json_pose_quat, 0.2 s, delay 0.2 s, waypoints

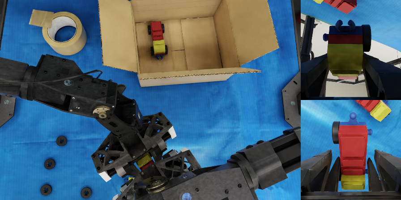R -181 -7 177, 6 3 -100, -57 82 -1, 49. L -160 8 170, -47 -30 -83, 55 -83 -1, 31. Camera -135 11 681, 21 -2 -98, 1 -100 2
{"right": {"position": [-0.181, -0.007, 0.177], "rotation": [0.033, -0.299, 0.954, 0.005], "gripper": 0.049}, "left": {"position": [-0.160, 0.008, 0.170], "rotation": [0.080, 0.915, 0.277, -0.283], "gripper": 0.031}}

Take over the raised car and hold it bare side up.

{"right": {"position": [-0.181, -0.009, 0.169], "rotation": [0.032, -0.296, 0.955, 0.005], "gripper": 0.050}, "left": {"position": [-0.160, 0.009, 0.170], "rotation": [0.081, 0.916, 0.274, -0.281], "gripper": 0.020}}
